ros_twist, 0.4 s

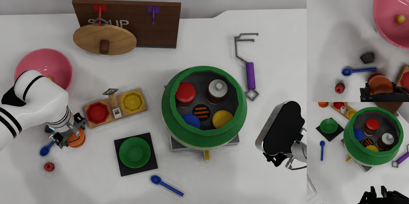R 280 -248 171, 26 17 -95, 82 -56 12, 18. L 350 204 37, 1 0 -100, 71 -70 0, 54. Camera 99 11 1040, 31 -1 -95, -4 -100 0

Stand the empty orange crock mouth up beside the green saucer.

right_twist: {linear: {x: 0.000, y: 0.000, z: 0.000}, angular: {x: 0.00, y: 0.00, z: 0.00}}
right_gripper: {position: 0.019}
left_twist: {linear: {x: -0.001, y: 0.000, z: 0.028}, angular: {x: 0.00, y: 0.00, z: 0.00}}
left_gripper: {position: 0.013}
